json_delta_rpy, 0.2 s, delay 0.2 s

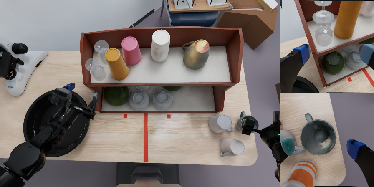R 218 -453 105, 41 -12 -90, -27 -96 0, 91. L 328 223 305, 85 -33 -40, -36 -93 0, 81. Camera 150 -3 850, 28 5 -96, 0 -100 -6

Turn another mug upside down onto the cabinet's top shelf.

{"right": {"position": {"x": 2.7, "y": 2.8, "z": -20.7}, "rotation": {"roll": 0.1, "pitch": 0.1, "yaw": 0.0}, "grip": 1.00}, "left": {"grip": 0.89}}
